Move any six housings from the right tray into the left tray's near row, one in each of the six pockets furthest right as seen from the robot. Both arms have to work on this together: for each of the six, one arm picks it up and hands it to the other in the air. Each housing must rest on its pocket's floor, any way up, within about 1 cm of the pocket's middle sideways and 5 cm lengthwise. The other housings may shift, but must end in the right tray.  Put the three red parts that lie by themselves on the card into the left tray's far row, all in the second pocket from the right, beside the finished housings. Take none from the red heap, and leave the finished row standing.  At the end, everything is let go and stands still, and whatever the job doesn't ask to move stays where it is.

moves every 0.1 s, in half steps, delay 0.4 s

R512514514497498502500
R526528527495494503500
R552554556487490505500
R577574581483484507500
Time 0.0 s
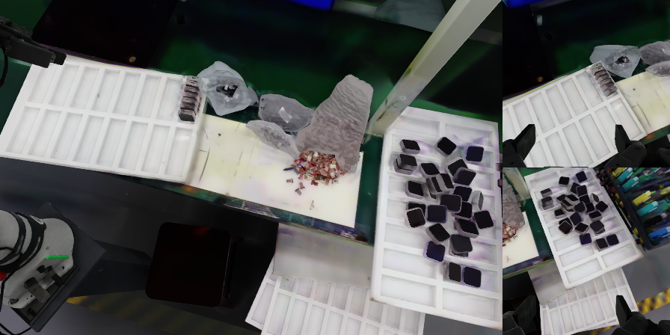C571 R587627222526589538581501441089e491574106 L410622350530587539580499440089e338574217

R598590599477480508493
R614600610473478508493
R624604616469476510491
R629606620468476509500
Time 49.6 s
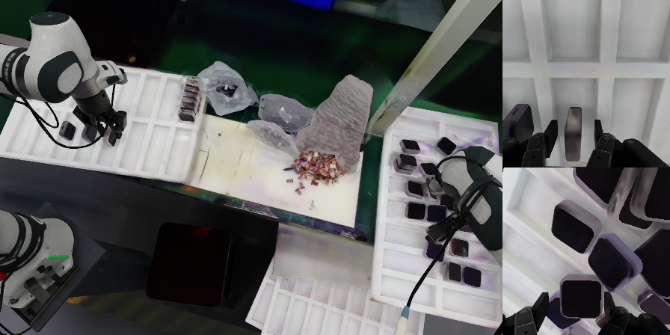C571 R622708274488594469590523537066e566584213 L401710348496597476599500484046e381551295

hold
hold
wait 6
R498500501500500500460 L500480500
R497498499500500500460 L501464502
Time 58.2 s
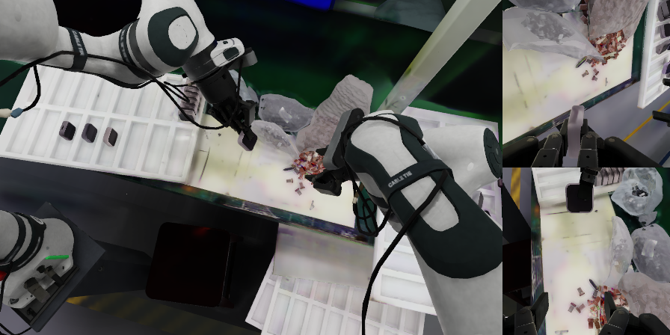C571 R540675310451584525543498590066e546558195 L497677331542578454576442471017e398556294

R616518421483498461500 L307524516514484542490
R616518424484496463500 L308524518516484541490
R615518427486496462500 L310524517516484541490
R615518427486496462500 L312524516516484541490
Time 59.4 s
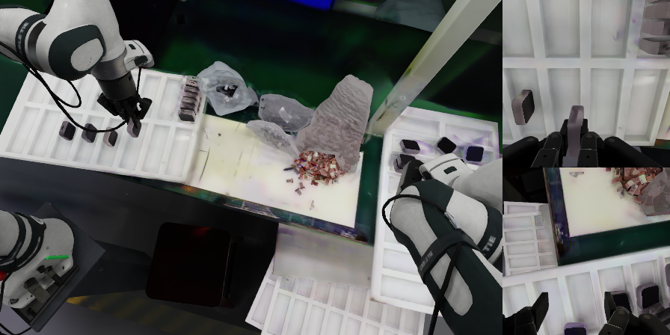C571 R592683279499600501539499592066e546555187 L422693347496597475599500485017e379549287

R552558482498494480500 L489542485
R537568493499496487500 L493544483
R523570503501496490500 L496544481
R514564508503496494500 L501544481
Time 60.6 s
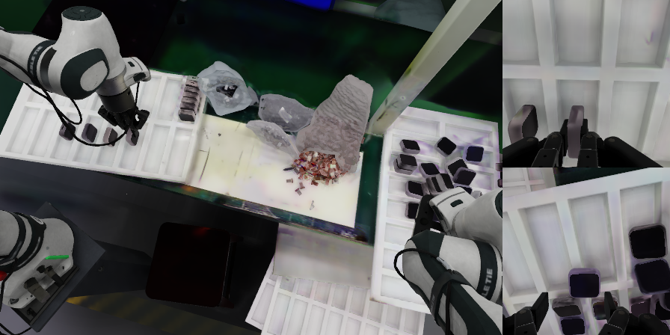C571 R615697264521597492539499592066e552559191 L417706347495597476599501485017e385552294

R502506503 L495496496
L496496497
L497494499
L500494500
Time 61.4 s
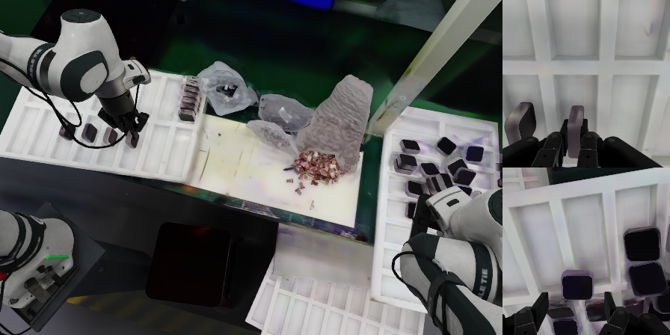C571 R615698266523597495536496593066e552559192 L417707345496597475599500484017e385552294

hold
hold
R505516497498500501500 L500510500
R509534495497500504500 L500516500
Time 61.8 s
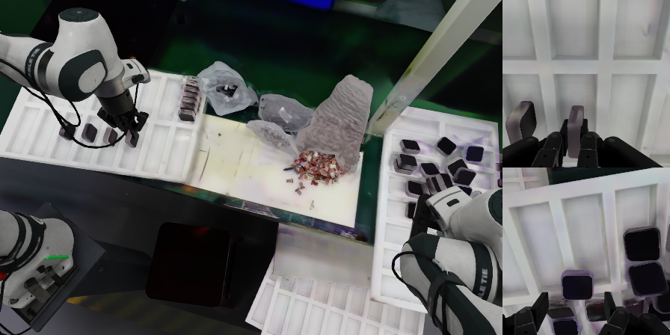C571 R615698266523597495536496593066e553560192 L417706345496597476599500484017e384551293

R512548493 L501520502
R515558494 L501524502
R517552497 L502524503
R516544500 L502524503
R513534502 L503520505
R511530503 L505516504
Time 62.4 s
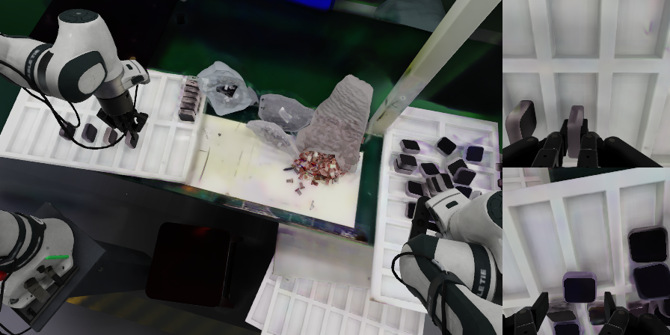C571 R616701265522597494536497593066e554561193 L417707345496597476599500484017e384551293

R511528503 L505514504500500500530
R511528503 L505512504500500500530
R508522502 L505512504500500500529
R506516503 L504510503500500500520
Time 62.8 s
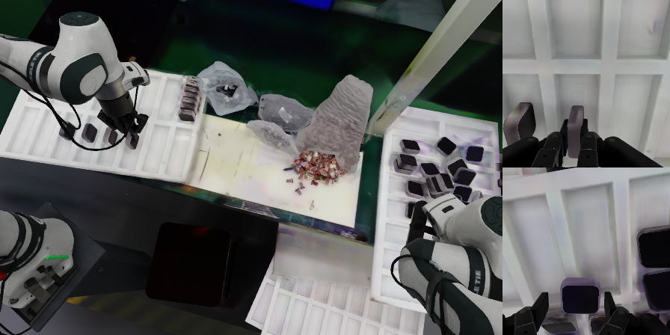C571 R617707265522597494536498593066e557564196 L417708345496597476599500484017e385552294

R506510503 L504508503500500500511
R505506504 L504506503
R505506502 L505502504
R504506503 L503500505
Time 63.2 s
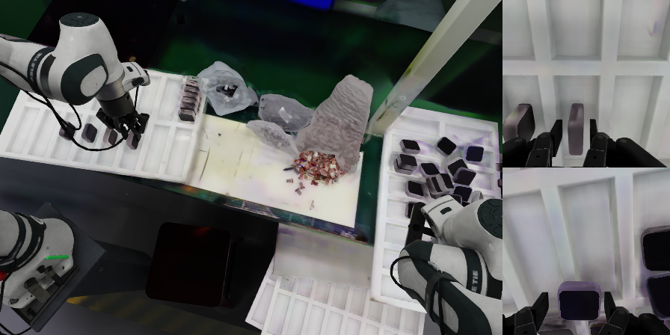C571 R618710264522597494536498593066e558565198 L417709345497597476599500484040e386552294

R503506501 L503498505
R503504501
hold
hold
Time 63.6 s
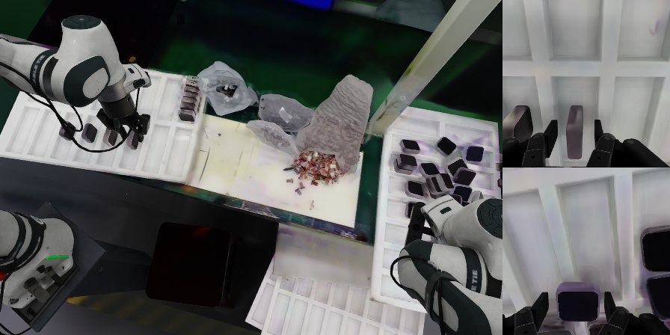C571 R618711265522597494536498593066e558566198 L417710345496597476599500484046e386552295

hold
hold
hold
hold
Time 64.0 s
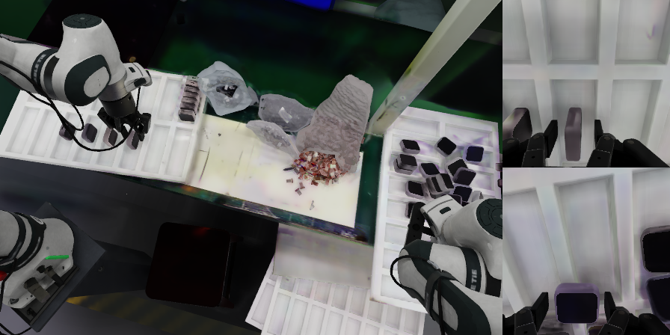C571 R619711265522597494536498593066e559566198 L418710346497597476599500484046e387553296

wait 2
R498500501498500501460
R498498501498500501460
R498500501498500501460 L499484498
R497500499498500501460 L500470500
R499500498498500501460 L500440504
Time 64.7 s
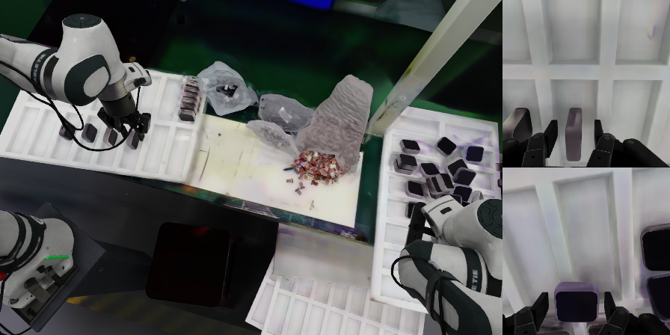C571 R619711265522597494536498593065e559566198 L418710346497597476599499484046e387553296

R499500498498500501460 L500412509
R498480497498500501460 L508392510502502499500
R498460497 L517384506501500497500
R500436504 L545396495500502491500
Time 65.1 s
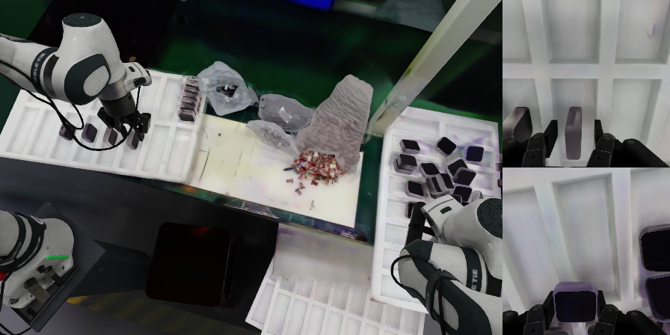C571 R619711265522597494536498593049e559566198 L418709345497597476599499484046e386552295

R503416510 L572414485497504486500
R503390537 L599438472496506481500
R504374560500500504490 L619456463493510479500
R460384577503500514490 L627466461492512477500
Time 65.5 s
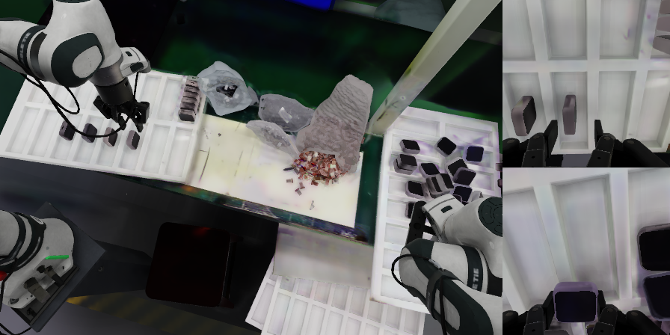C571 R619710266522597494536498593049e559566198 L421696347499597474598497483046e381550289

R419404584507500521490 L628470463491512475500
R375438576510500531490 L627474468491512475500
R349462566511500535490 L626478471491512475500
R340476557512500537490 L626480471491512475500
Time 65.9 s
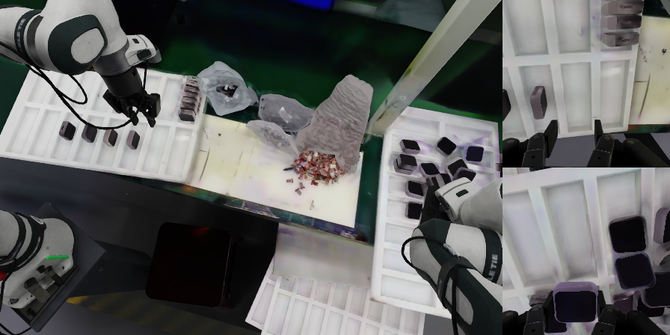C571 R621696272522597494537497593049e556562195 L435687344508596472597486480046e378548284

R339480553513500536490 L629480472491512475500
R338478551513500536490 L629480472489512476500
R338478547513500536490 L630480474489512476500
R337476545513498536490 L630480474489512476500
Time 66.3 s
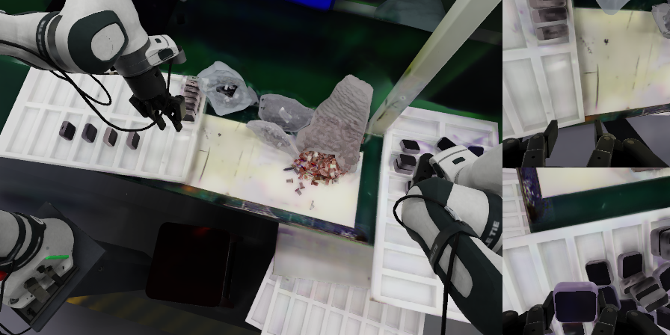C571 R604687286509600499539497592049e552560194 L454682338519593467593472476046e381549285

R338476542513498536490 L631480475491512475500
R338478542513500536490 L631482475491512475500
R339480544513500536490 L631482475491512475500
R340482546515500535490 L631482475491512475500
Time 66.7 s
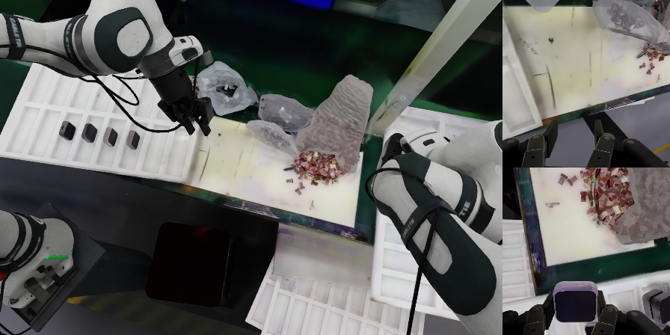C571 R579685297490599507541498591049e549560195 L473678333530587461586458472046e387550287

R342486549515500535490 L631482475491512475500
R348490552517502534490 L624484477492510477500
R353494557518502531490 L616486479491510480500
R383498549515502526490 L592492485494508485500
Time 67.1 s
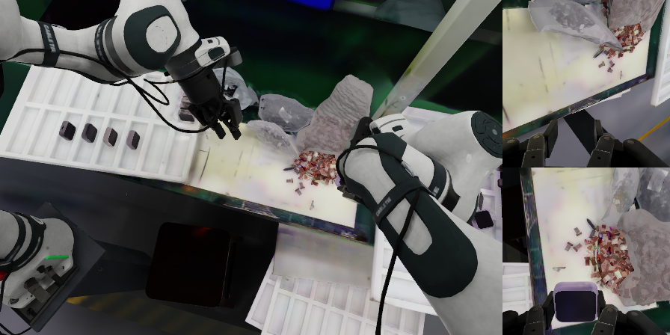C571 R554682306472595513542499591049e547560196 L493674328540580456578445470046e394553290

R409500542513502520490 L572496490496506489500
R449502528510502513490 L544500496497504495500
R477502520508500507490 L523502501
R494502515506500503490 L510504501
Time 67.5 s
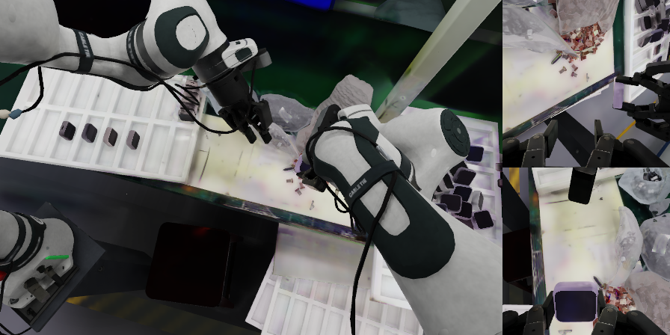C571 R531679313456588519543501590049e546561198 L510670324547573450569434469046e400557294

R500502512 L505504502
R499500510 L503504501
R500502509 L503504501
R499502507 L500504500
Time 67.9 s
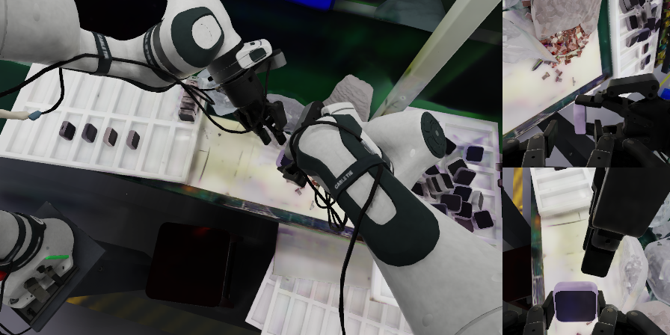C571 R522679316451584522543502590049e547562200 L517669323549570448565431468046e404559296

R500504504 L500504500
hold
hold
hold
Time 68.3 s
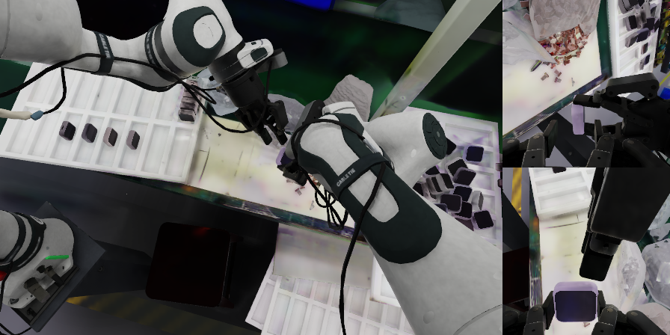C571 R522679317450583523543501590049e547562200 L517669323549570448565431468046e404559296

hold
hold
hold
hold
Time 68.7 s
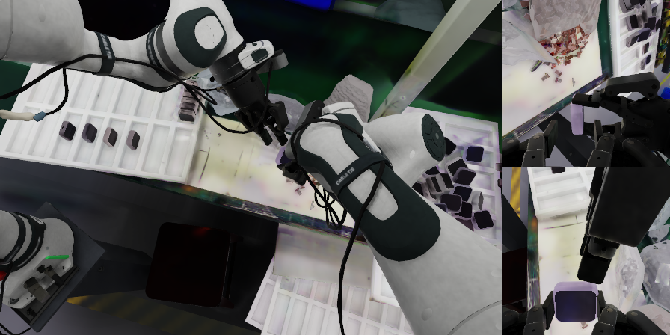C571 R522679318450583524543500590049e547562201 L518670323548570448565431468046e404560296

L510514492
L519526485
L527538478
L535544476
L535542481
L534538483
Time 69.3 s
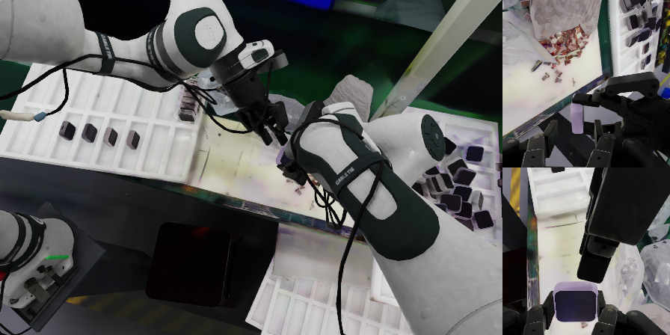C571 R522679318450583524543500590049e547562201 L518670322548570447565431468046e405560296

L526524493
L518514499503496496500
L512506505504496495460
L510502506504498495460
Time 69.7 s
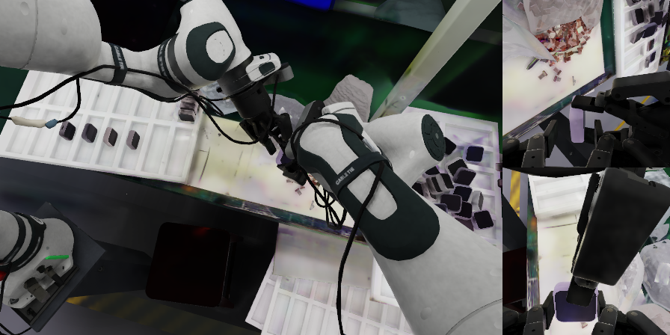C571 R522679318450583524543500590049e547562201 L521676318547570446566432469046e408562297

L508500507504498495460
L507502505504498495467
L506502503503498496477
R498498497 L503502501503500498483
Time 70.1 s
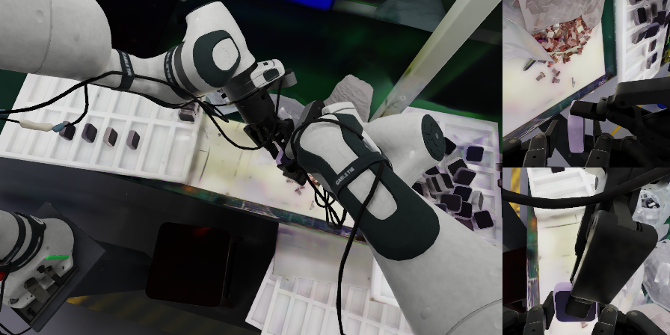C571 R522679318450583524543500590049e547562201 L522678317547570446566432469038e410563298

R496498497500500500514 L501502502502500499483
R494496497500500500512 L498500501502500499483
R494498497500500500512 L498502501
R494498497500500500506
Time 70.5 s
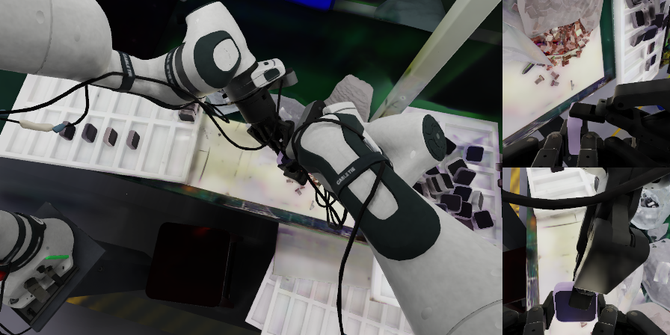C571 R522679318450583524544500590049e547562201 L523678318548570447566431469016e410563298

R511484491 L480484504
R528470484 L466466512
R567468467492514498500 L421458526500496509490
R602472448486524496500 L379454533504494519490
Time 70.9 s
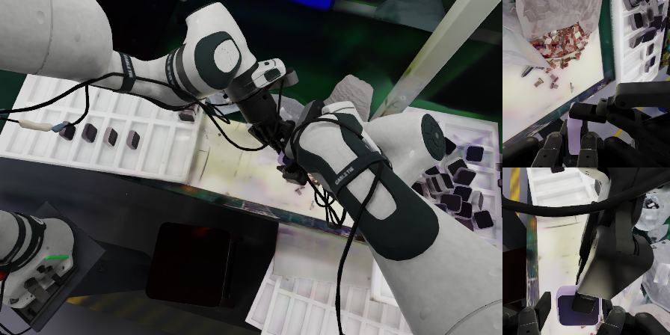C571 R522679318450583524543500590061e546562201 L524678318549570448565431468016e410563298

R633488430481538495500 L338474533507492533490
R648504420477546492500 L313494531510486543490
R649516415475550491500 L306512526511484549490
R646522412473552492500 L304522522512482550490
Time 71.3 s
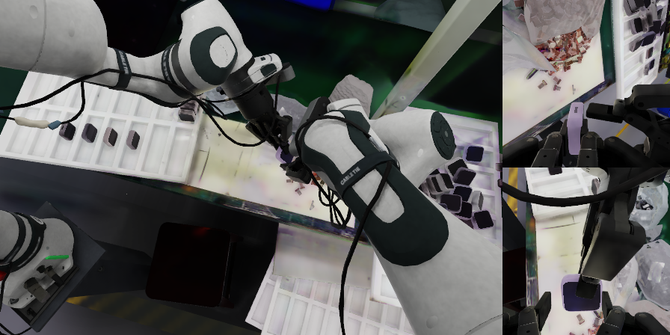C571 R526675318451584526546499589061e546561198 L521677321549571450566432468016e408562297

R645524415472552491500 L308528525515480551490
R648524415471552489500 L310530528515478551490
R648524417473552488500 L313530531517478550490
R649524419473554488500 L314528533517478550490
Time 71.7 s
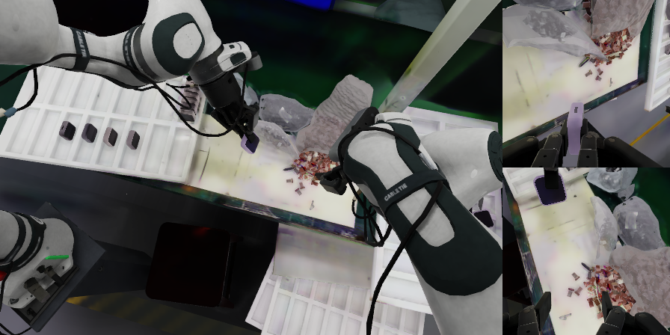C571 R547675309460587528564504577061e545557192 L498678329538582457579447469016e399556293

R648524420473554488500 L315528534518478549490
R649526422473554488500 L317528533518476549490
R649526422474552490500 L328528532515480540490
R649526426474552490500 L340526530512484530490
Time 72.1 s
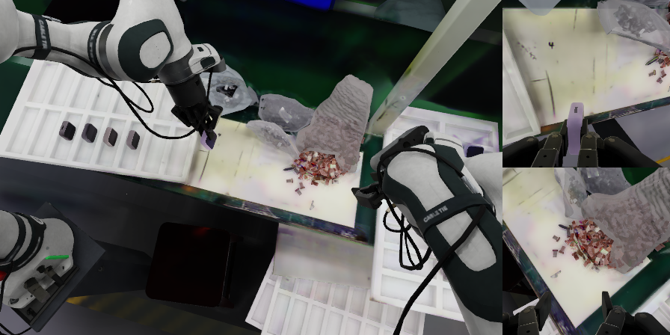C571 R569677299471592527582510557061e546556189 L472685334519592465592471473016e391552290

R651526430474552490500 L377526523507490517490
R654528435474554490500 L411526513506492510490
R653532438473554492500 L446526505505496504490
R656536438473552492500 L466528501
